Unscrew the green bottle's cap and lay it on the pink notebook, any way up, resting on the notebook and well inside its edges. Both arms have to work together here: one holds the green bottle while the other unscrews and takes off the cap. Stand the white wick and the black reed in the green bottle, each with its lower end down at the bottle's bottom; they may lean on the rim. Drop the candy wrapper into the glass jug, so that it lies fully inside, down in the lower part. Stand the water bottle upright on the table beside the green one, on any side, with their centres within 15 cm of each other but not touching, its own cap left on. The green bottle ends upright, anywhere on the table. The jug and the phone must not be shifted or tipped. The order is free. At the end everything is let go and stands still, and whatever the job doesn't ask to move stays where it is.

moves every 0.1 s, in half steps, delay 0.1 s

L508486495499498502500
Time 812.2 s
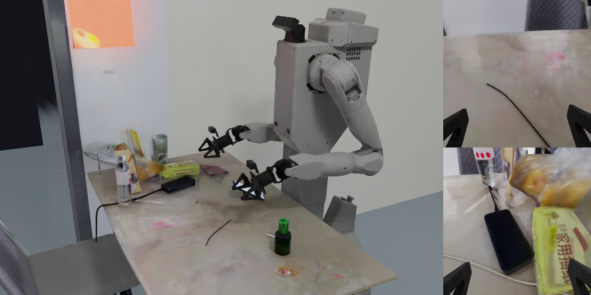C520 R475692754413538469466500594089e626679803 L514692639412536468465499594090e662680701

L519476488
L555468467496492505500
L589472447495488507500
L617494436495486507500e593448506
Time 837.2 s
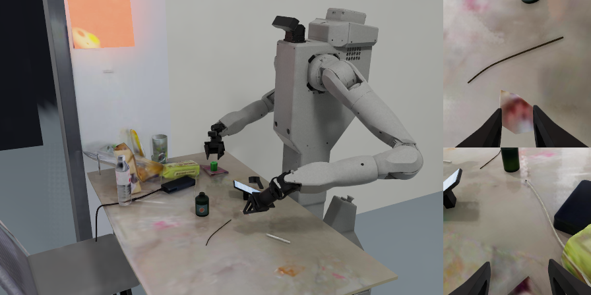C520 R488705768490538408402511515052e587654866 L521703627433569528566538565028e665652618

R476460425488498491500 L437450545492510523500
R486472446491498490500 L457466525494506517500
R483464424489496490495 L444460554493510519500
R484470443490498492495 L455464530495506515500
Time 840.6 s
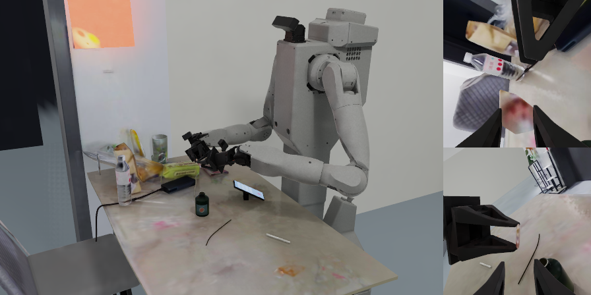C520 R474676693507503400415553496027e557683812 L475676682417535544550581530028e624675632

R502498465
R500498477
R500500483
R500502483
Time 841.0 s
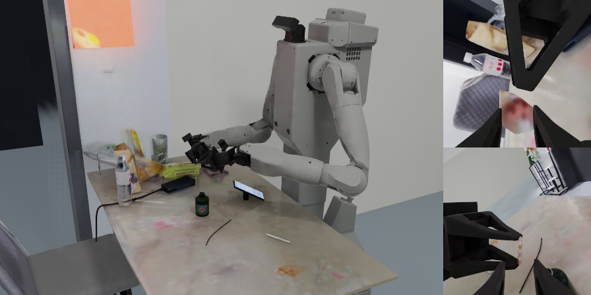C520 R475675687507502400415553495027e556684808 L475676682417535544550581530028e624675632

R500502483
R500500487
R500500489
R498504487
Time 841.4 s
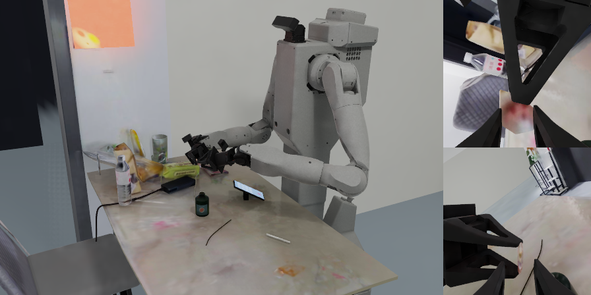C520 R475675685507502400415553495027e556684806 L475676682417535544550581530028e624675632

R500504487
R501500492500500500495
R501500498500500500495
R498500499500502500490
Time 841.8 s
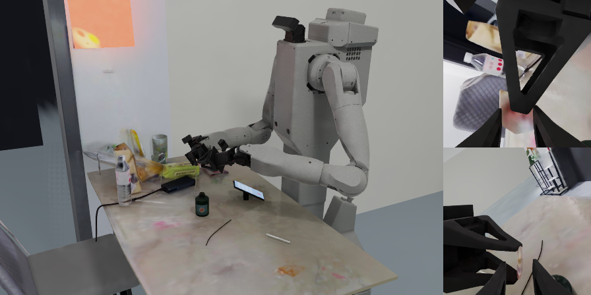C520 R475676683507502400416553495023e555685805 L475676682417535544550581530028e624675632

R498500499500502500490
R501502498500500500491
R500500500499500502494
R499500502500500500495
